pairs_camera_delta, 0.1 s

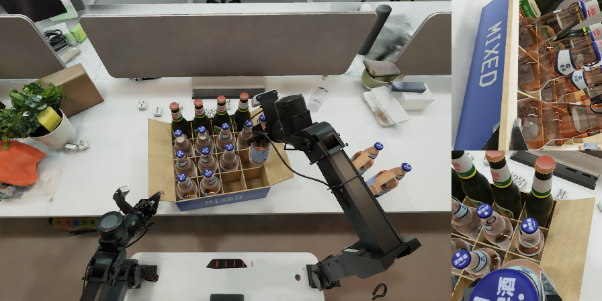R 110 -69 699, -32 -19 93, 89 -40 22, 41. L -222 148 767, 40 -55 73, 56 -48 -67, 4. Camera 896, 0 -48 -87

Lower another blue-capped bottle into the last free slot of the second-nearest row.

R: position x=-11 y=-11 z=-8 rotation rx=+5.3 ry=-2.6 rz=+0.5 grip=-41 | L: position x=+0 y=+0 z=+0 grip=-4
